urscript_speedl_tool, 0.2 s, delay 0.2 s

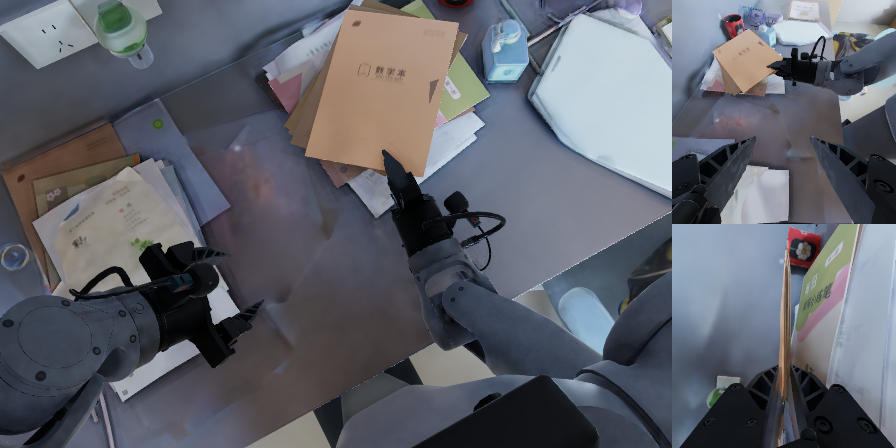R 75 759 274, -39 10 91, 17 98 -3, 8. L -115 638 75, 49 79 38, 61 0 -79, 66. Camera 837, 0 97 22, 100 0 0

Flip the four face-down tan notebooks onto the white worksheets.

speedl(in_tool([-0.001, 0.020, 0.006, -0.06, 0.00, 0.24]), a=5) # right
rq_move(255) # right
speedl(in_tool([0.000, 0.000, 0.000, 0.00, 0.00, 0.00]), a=5) # left
rq_move(50) # left
